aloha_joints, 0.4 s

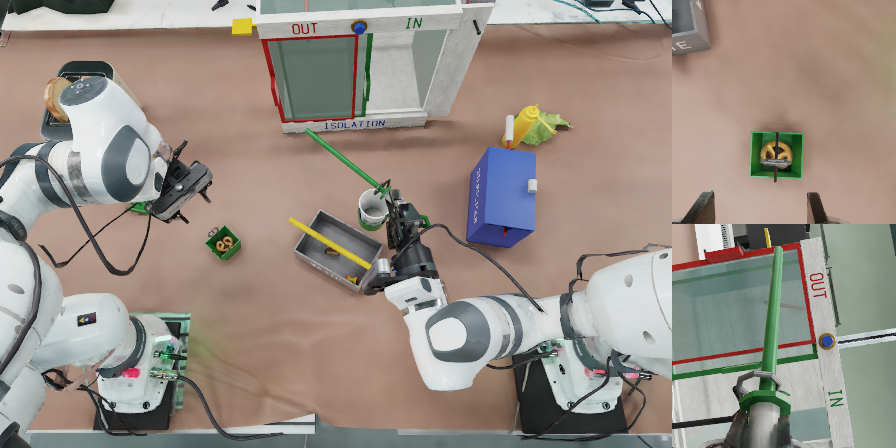R joints -53 2 143 -149 -100 97 68, 258 -73 309, 98 20 -5, 8 -17 98, 18. L joints 14 -43 -38 -157 -37 111 133, 271 350 232, -13 -13 -98, -76 66 1, 55. Camera -50 34 1037, 33 1 -94, -1 -100 -1
[0.237, -0.755, -0.662, -2.739, -0.639, 1.938, 2.314, 0.66, -0.927, 0.027, 2.492, -2.597, -1.740, 1.686, 1.194, 0.22]

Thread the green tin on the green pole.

[0.230, -0.711, -0.691, -2.798, -0.671, 2.043, 2.367, 0.67, -0.927, 0.027, 2.492, -2.597, -1.741, 1.686, 1.194, 0.00]
